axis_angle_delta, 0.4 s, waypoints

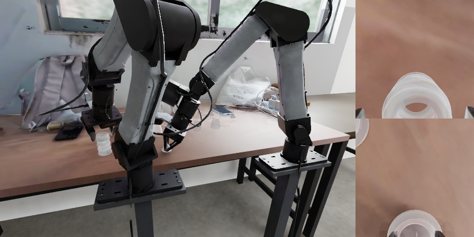R 172 129 21, 18 38 -91, 90 -44 0, 22. L 212 344 72, 38 20 -91, 47 -88 0, 61. Camera -369 230 324, 91 -23 -34, -24 -97 0

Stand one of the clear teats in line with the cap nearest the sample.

right position: -0.7 -0.1 -0.2; rotation: -0.28 -0.04 0.96 0.9; gripper: 1.2
left position: 0.0 0.0 0.0; gripper: 6.2
